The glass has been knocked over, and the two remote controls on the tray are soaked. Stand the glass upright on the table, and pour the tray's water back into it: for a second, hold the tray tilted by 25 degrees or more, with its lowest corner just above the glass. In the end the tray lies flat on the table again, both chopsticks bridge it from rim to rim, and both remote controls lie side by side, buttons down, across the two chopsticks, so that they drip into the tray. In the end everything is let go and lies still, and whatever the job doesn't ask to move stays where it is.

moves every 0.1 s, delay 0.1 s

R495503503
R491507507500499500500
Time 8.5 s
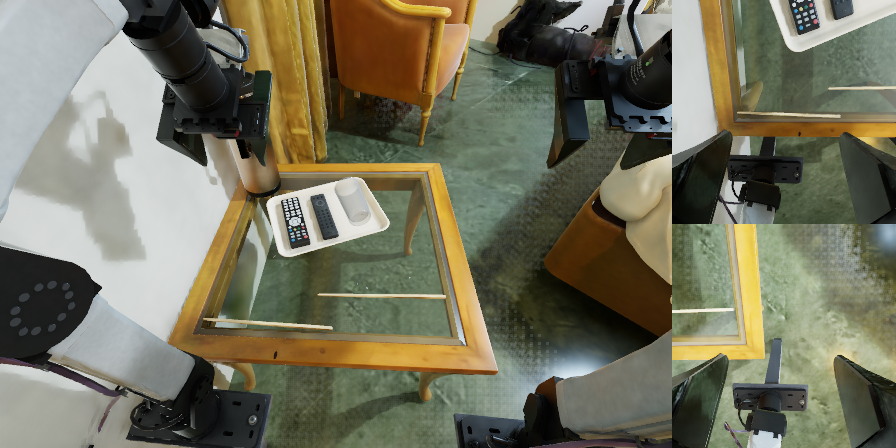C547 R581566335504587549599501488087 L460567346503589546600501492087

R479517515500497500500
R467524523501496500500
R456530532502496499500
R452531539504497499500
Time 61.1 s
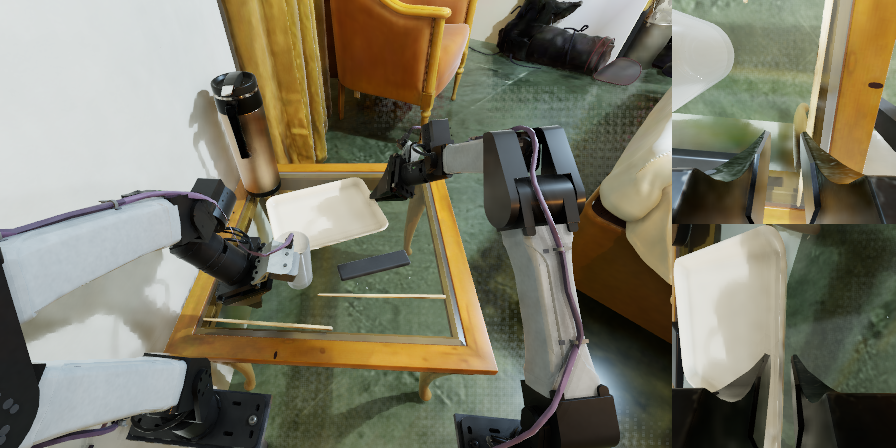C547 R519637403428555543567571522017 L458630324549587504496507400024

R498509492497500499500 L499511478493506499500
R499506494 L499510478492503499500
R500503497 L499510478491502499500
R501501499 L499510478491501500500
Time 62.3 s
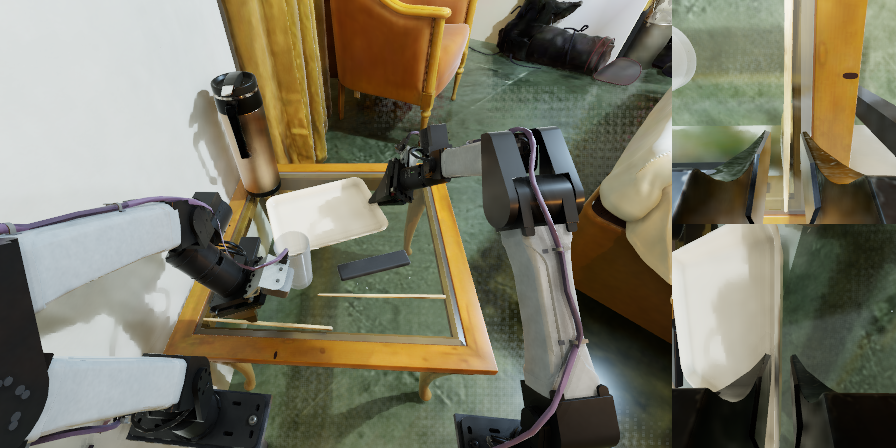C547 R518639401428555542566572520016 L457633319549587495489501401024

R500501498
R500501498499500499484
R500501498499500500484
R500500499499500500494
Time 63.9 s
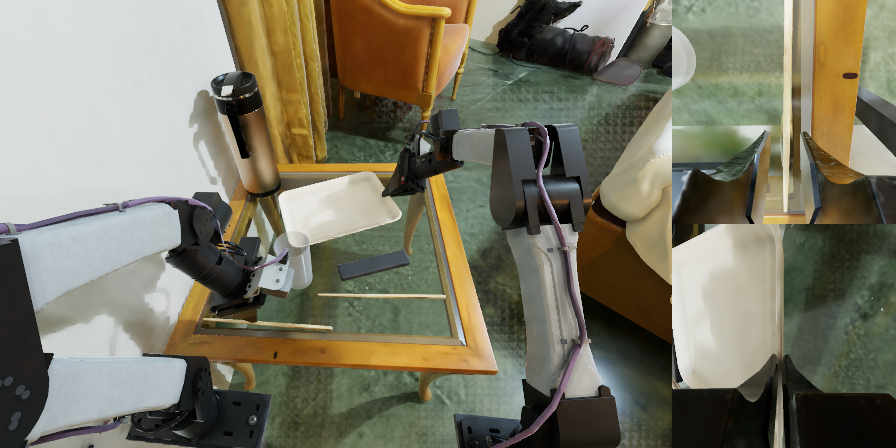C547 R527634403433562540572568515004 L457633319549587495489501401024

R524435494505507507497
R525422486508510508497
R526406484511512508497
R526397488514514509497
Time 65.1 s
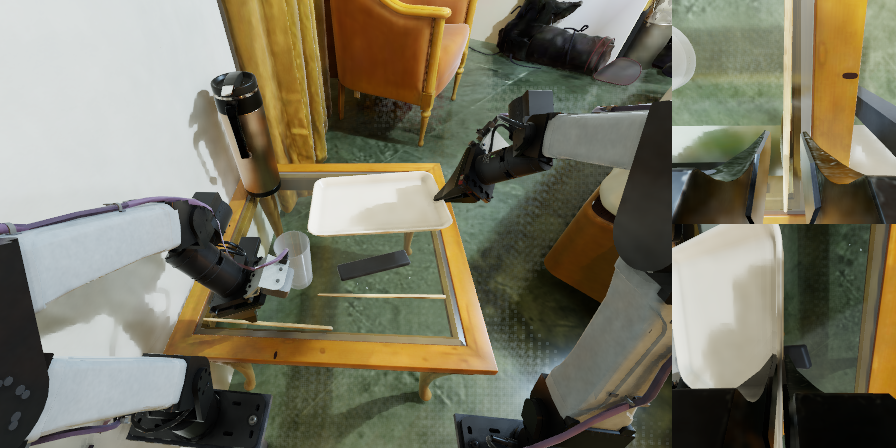C547 R549612371449568552574566487004 L457633319549587495489501401024

R499457514517500507497
R499456519517500507497
R498457519516500507497
R498457518516500507497
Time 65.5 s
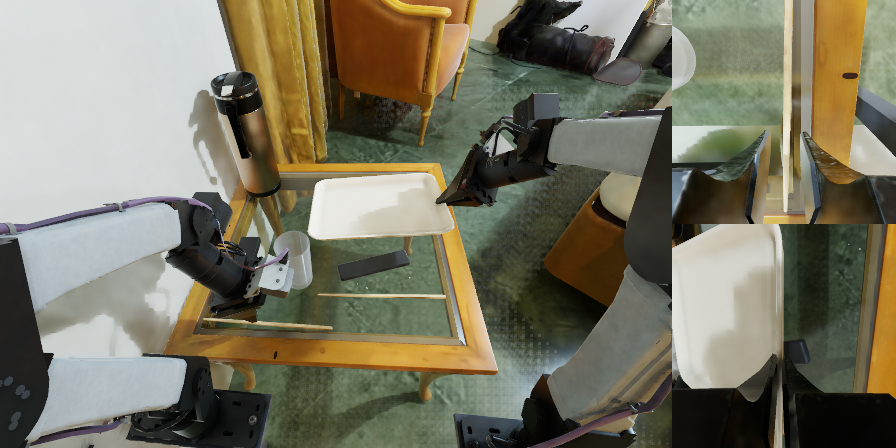C547 R549612369449568553574566487004 L457633319549587495489501401024

R498458517515500507497
R497460516515499507497
R495466513513498506497
R493475511510497505497
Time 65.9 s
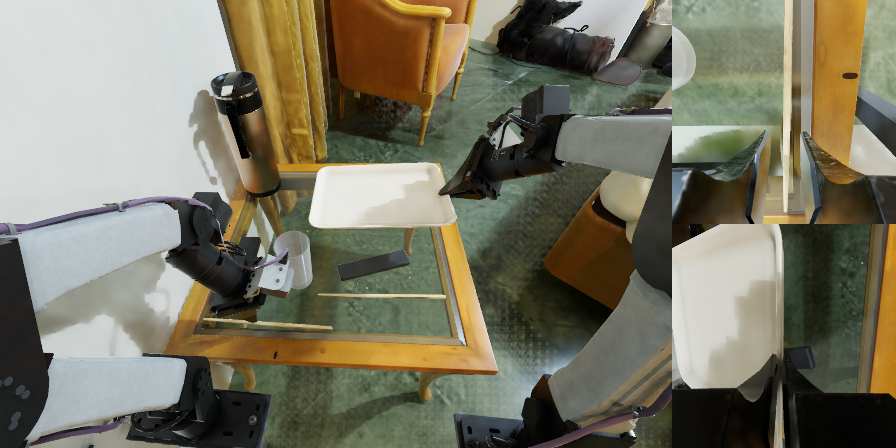C547 R550606371450563559573568489004 L457633319549587495489501401024

R494484508506497503497
R496490506504498502497
R498494504
hold
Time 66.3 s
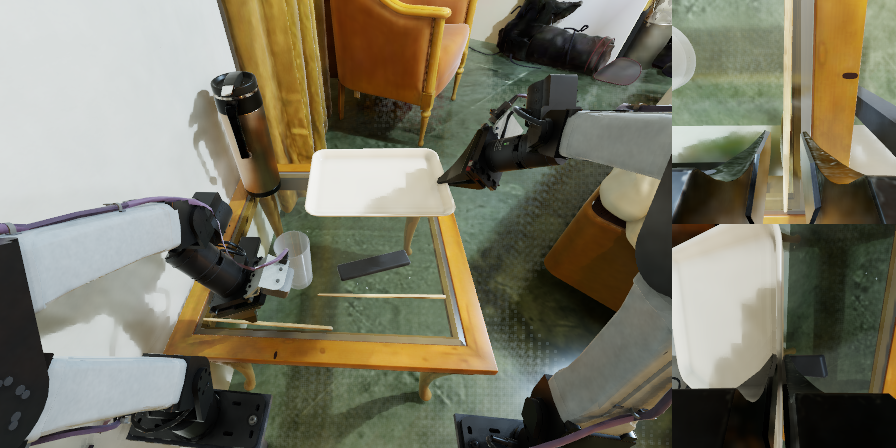C547 R549601373446557562570571496004 L457633319549587495489501401024

R500502500
R500503500
R500503500
R500503500
R501502500
R501502500
R501502500
R501502500
R501502500
R498500498500500498497
R496497497501500497497
R489489491502500494497
R482480486504501491497
R475469480507501488497
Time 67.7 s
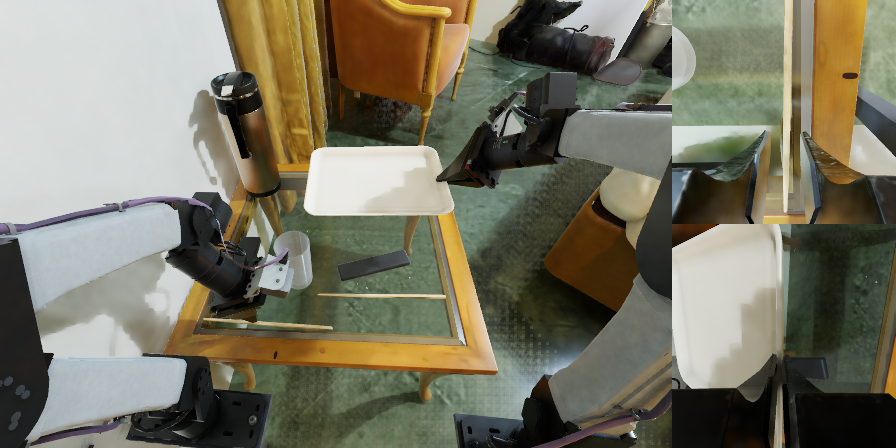C547 R548600374447556563571570497004 L457633319549587495489501401024

R474464476508501486497
R479467477507503484497
R485472480506505483497
R491473484507506481497
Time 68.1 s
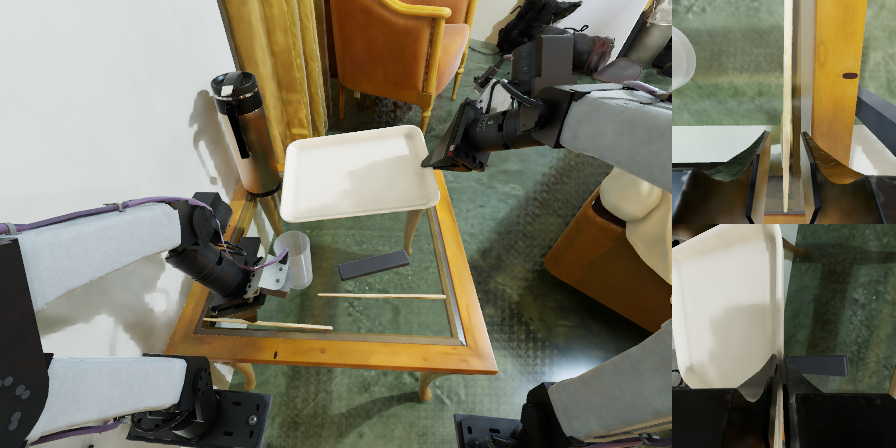C547 R537586367451555568579561508004 L457633319549587495489501401024

R495469487509507480497
R496467488512507479497
R496467489513506478497
R499473491512506480497
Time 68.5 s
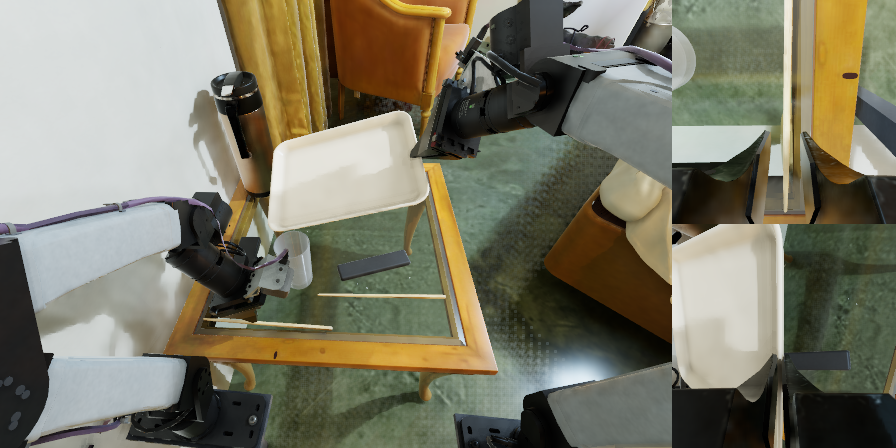C547 R530576362460556573587547512004 L457633319549587495489501401024

R503478494511507481497
R509486498509508485497
R512490501507507488497
R513491504506507492497
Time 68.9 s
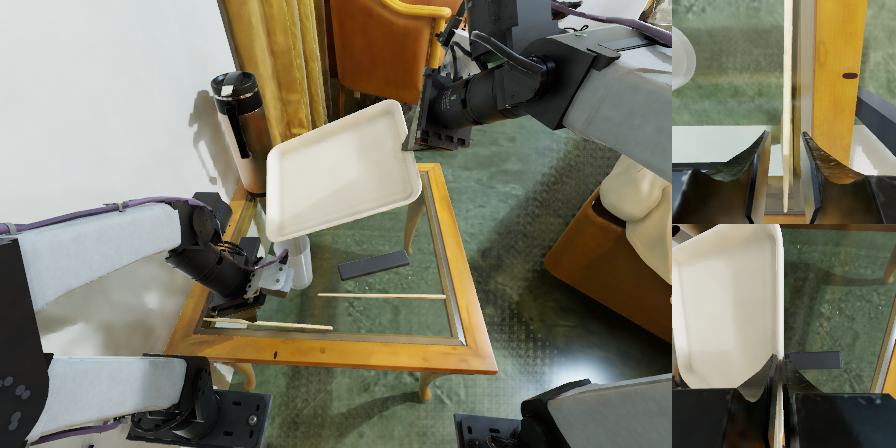C547 R526571359467556576593535515004 L457633319549587495489501401024

R512490505506506494497
R510489505507505495497
R508489505507504496497
R507489504507504496497
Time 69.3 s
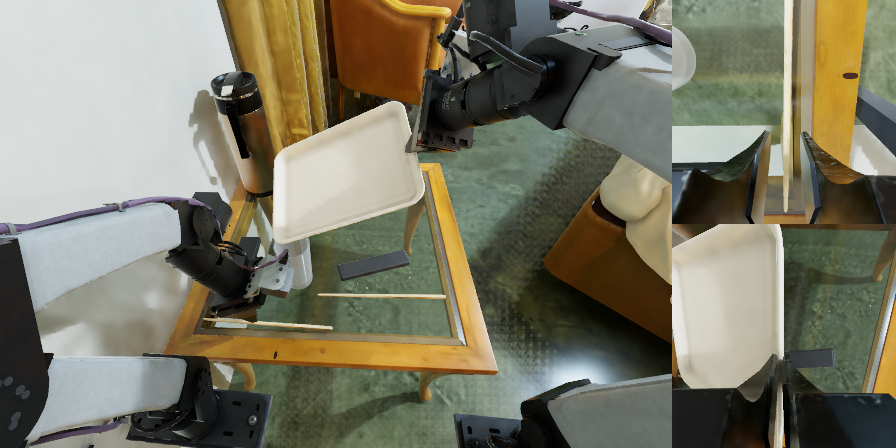C547 R527571359470557577594532513004 L457633319549587495489501401024

R506489504506503497497
R505491504505502498497
R503494505504502499497
R501495505
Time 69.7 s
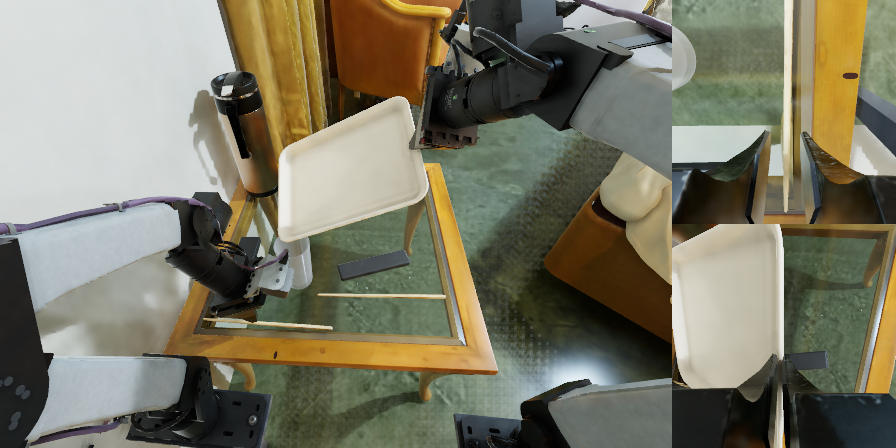C547 R529570359473555579595528512004 L457633319549587495489501401024

R500496504
R499497503
R498498502
hold
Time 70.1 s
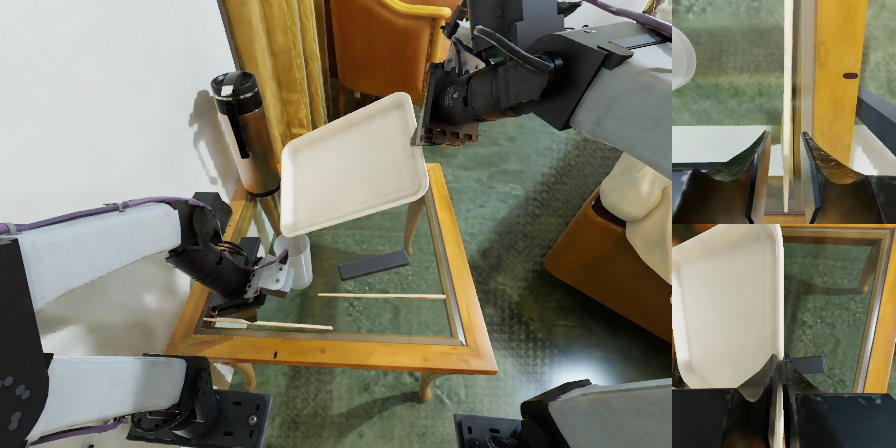C547 R529569360475554581595528512004 L457633319549587495489501401024

hold
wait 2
R501504504498499501497
R503506508497498502497
R510514521495496504497
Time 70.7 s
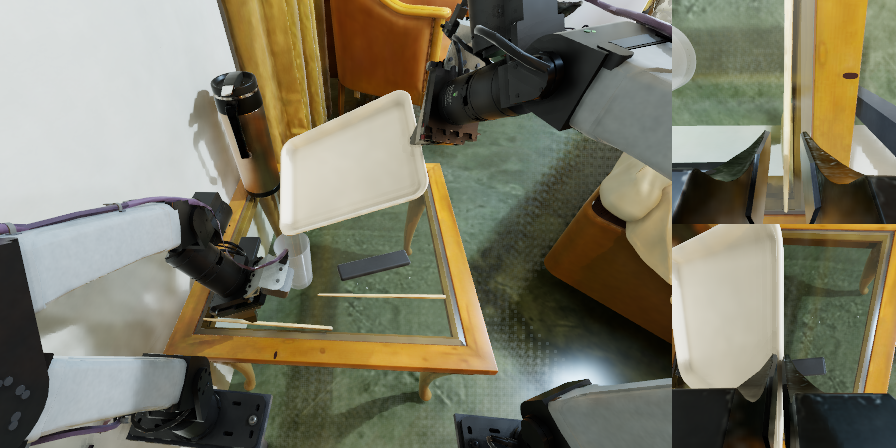C547 R529568360474553581595528512004 L457633319549587495489501401024

R514522533492493507497
R519535547488491509497
R519543552486487510497
R516545551485484512497 L500501500
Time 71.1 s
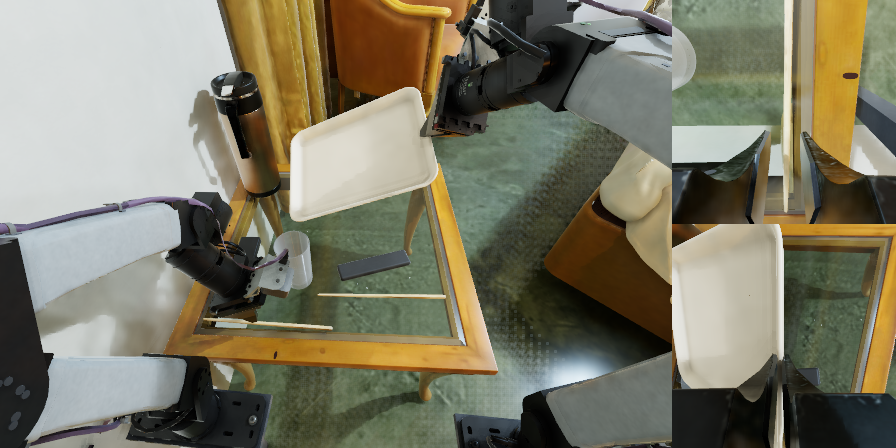C547 R536572371470555578593534511004 L457633319549587495489501401024

R514543548485483514497 L500502500
R511542543485482516497 L500509500
R510545537483482516497 L501516499
R502557525481483516497 L501522499
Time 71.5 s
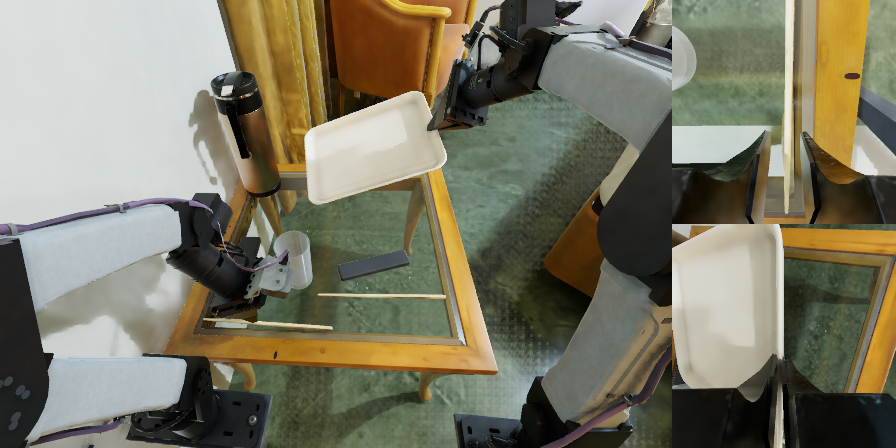C547 R545581392458557571588543517004 L457635319549587496489501401024

R495567516479484516497 L501525501
R484579504478485515497 L501520503
R476584500478486515497 L501514504
R474585497480488515497 L501507505
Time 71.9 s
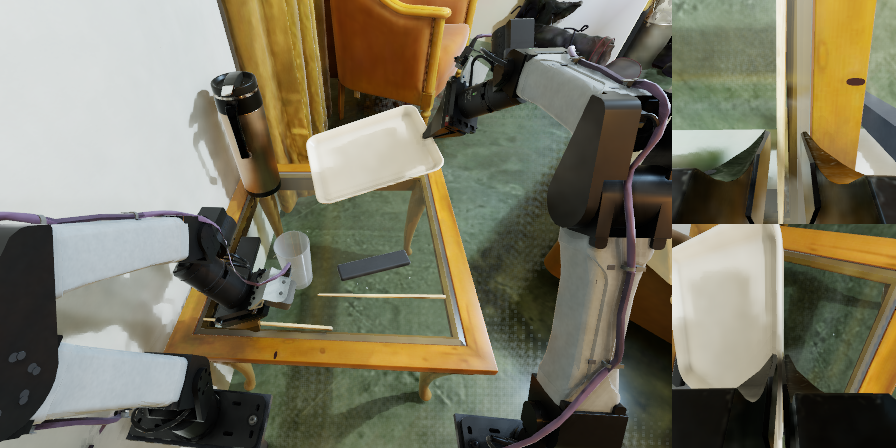C547 R546596404446558561582553522004 L457641318549587495489500401024

R473582501483489514497 L501505502
R472576501485490514497 L501504500
R471572498485490513497 L501504498
R476560493486492512497 L501503498
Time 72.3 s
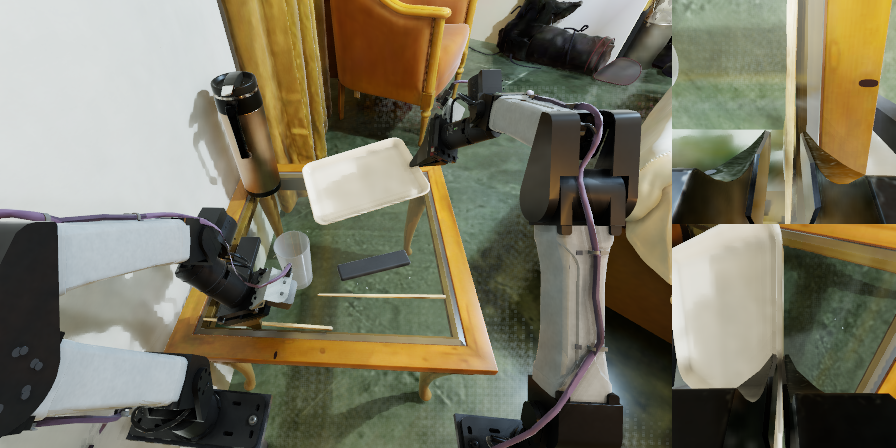C547 R542618408440559553578559522004 L457642319549587497489503401024

R481549489487493512497 L501503497
R487536485488495511497 L500503497498499500476
R489530483488495510497 L500502497498499500476
R490531481487496510497 L500502499499500500488
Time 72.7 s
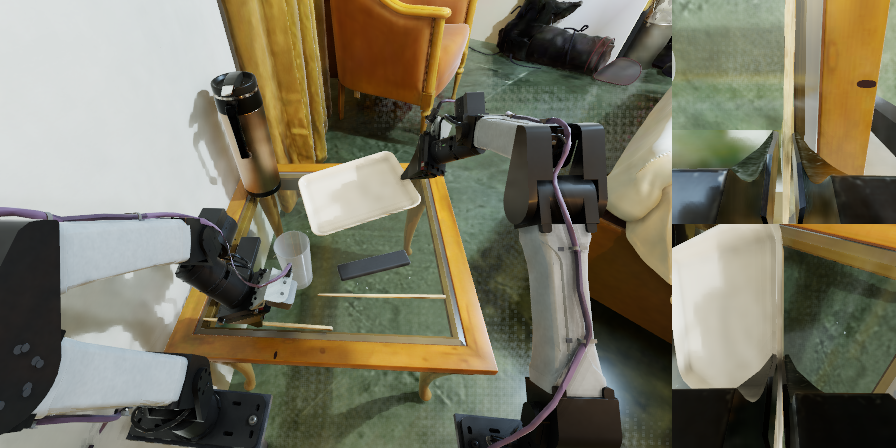C547 R539627411437558551576561525004 L457642319550587496490501401008

R490537479486496510497 L500502500500500500495
R490543477484496509497 L500501500500500500495
R491547475483496509497 L500500500500500500495
R491547472482496509497 L500491500
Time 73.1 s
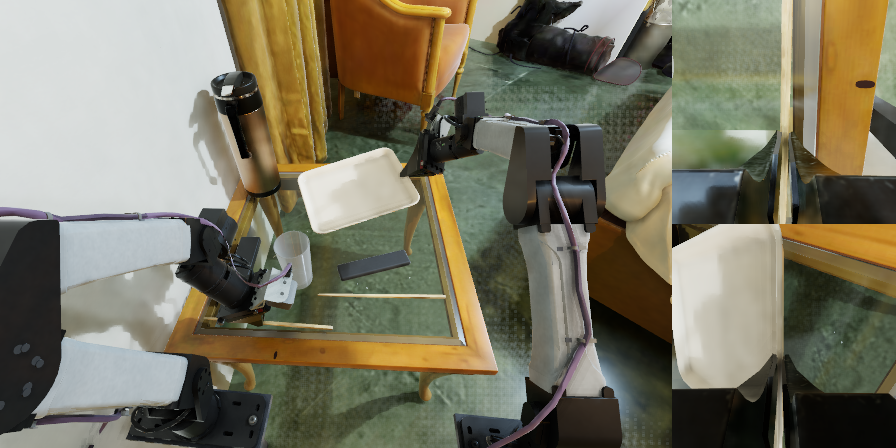C547 R539628413436556553575560528004 L457642319550587496490501401006

R491544471482496509497 L500482500
R491541471482496508497 L502464500500499500495
R492541471482497508497 L504447502500497500495
R492541471481497508517 L512433504501492500495
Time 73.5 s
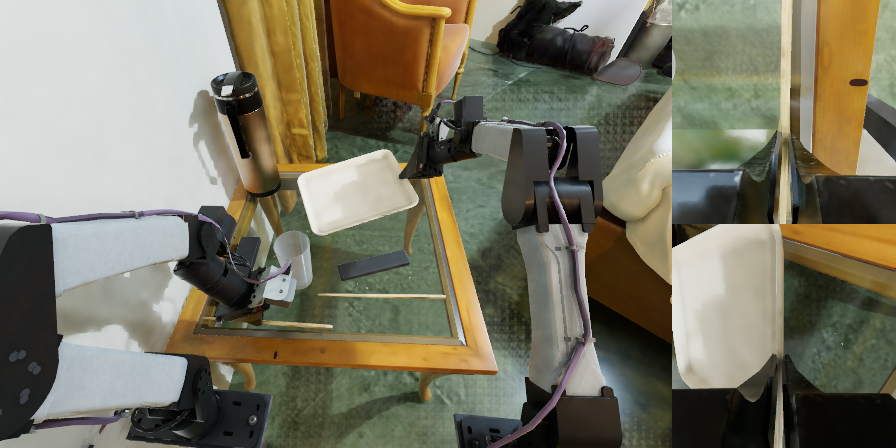C547 R538629414435555553574561528004 L458638319550587496491501400006

R492541471481497508517 L518429498498488500495
R493541471481497507513 L526427493495482500495
R495539472483497505500 L529424493494476500495
R498531477485498503500 L529429500495470500495
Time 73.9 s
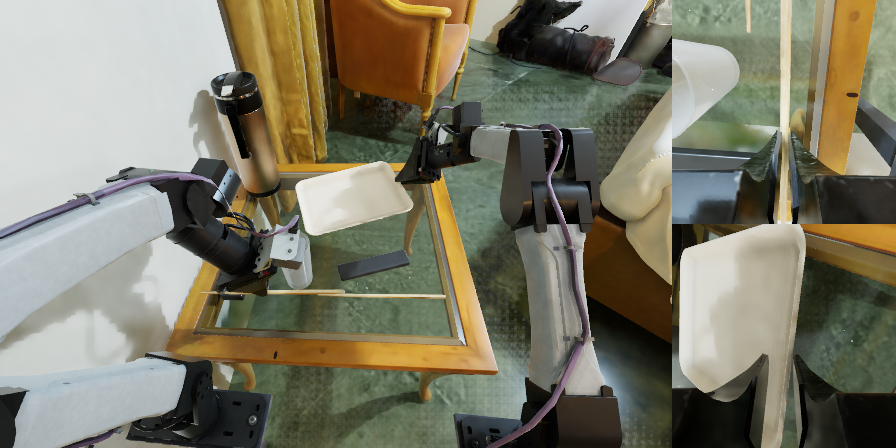C547 R537633411431554549571566526020 L465617322551586503498505400006

R501517483490499501500 L527434507495465501495
R506505489492500499500 L523451525496460501495
R511493493496501499500 L522465542496458501495
R516480495 L519482561497455501495
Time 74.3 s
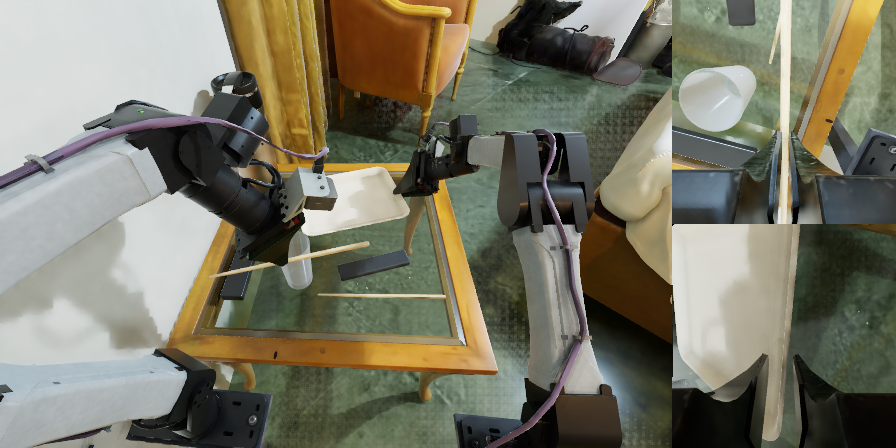C547 R535638406429556542568571521020 L476600325549586513525500403006

R522468498 L521487577502454500495
R523457493504497496500 L524486586506454499494
R520448489509493494500 L526483590509454498494
R507451470515485491500 L526481592510455498494
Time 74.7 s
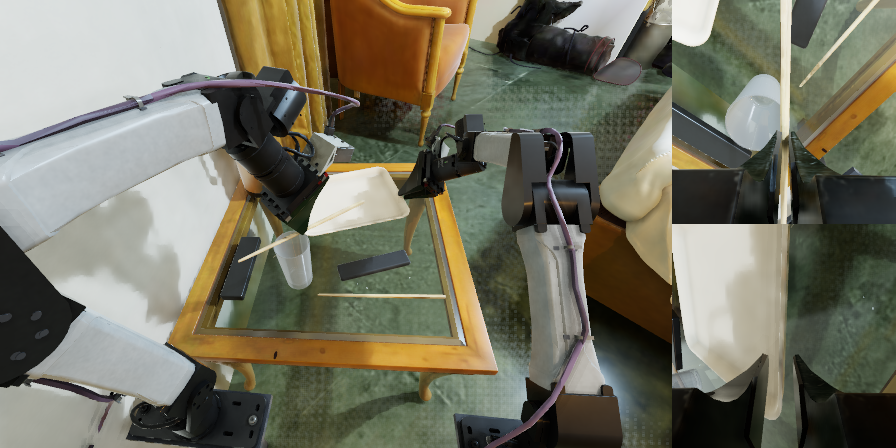C547 R539636403428558538567572517020 L483601344536590523563495422006

R495451455520477488500 L525481591511455498494
R486460438525470486500 L522488586510455499494
R480472432529466485500 L519496579509454499494
R474486426530462484500 L512514567508453500494
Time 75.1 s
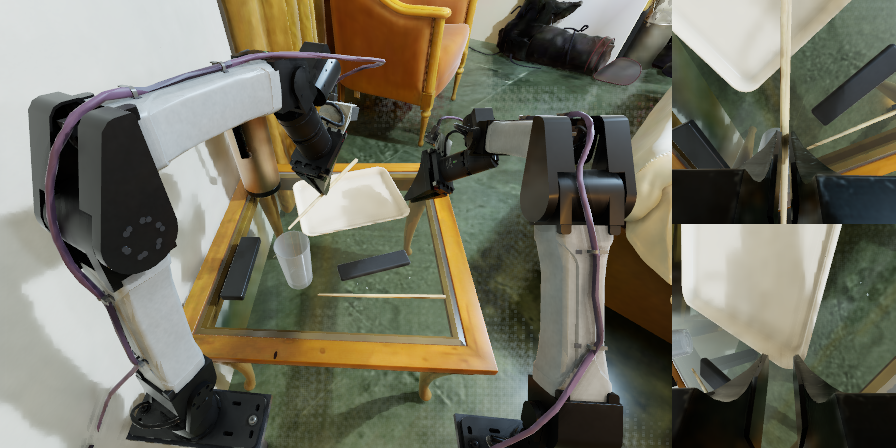C547 R538629389426559531567564537020 L492602370522590538589498454006

R473493428531461483500 L506528556507452500494
R476494433534461483500 L501541545507453501494
R480494437536462483500 L500546543509454500494
R483495440537462483500 L501540539511462500494
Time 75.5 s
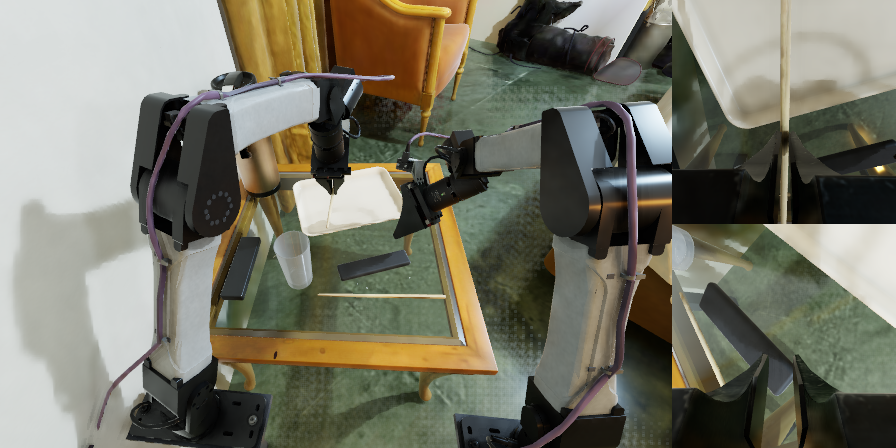C547 R527631361423563513551548571020 L494618383500592540600501496006

R484497442537463483500 L502533536512468499494
R487498449534466484500 L503518529513479499494
R489499456532469485500 L503508524512486499494
R495497475527477488500 L503499519511492500494
